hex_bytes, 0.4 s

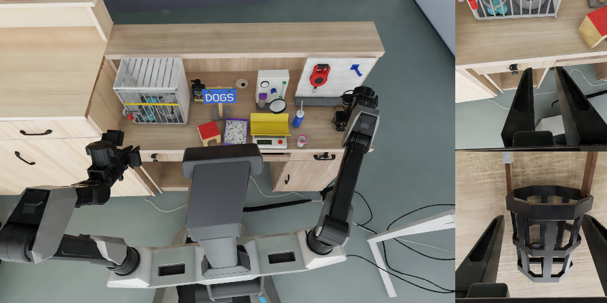R 504 971 650, 3 95 32, 100 0 -9, 66. L -322 733 395, 10 55 83, 99 -4 -9, 19. Camera 997, -1 89 46, 100 2 0

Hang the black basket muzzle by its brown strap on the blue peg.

8177F87E88128197F1E63800800800800800800CF5
